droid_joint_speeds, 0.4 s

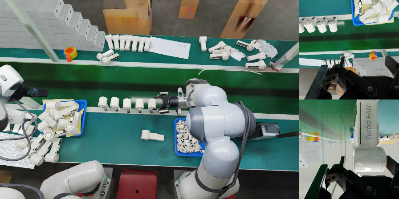R joints 14 24 -14 -132 88 100 -154, 480 -49 132, 2 96 -27, -100 2 0, 85. L joints 23 -53 8 -135 -9 108 32, 324 445 523, 48 -1 -88, 3 100 0, 85. Camera 11 -21 1114, 45 0 -89, 3 -100 2

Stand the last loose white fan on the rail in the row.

[-0.02, -0.30, -0.11, -0.08, -0.28, 0.10, 0.22, 0.04, -0.03, 0.00, 0.02, 0.00, 0.03, 0.00, -0.02, 0.03]
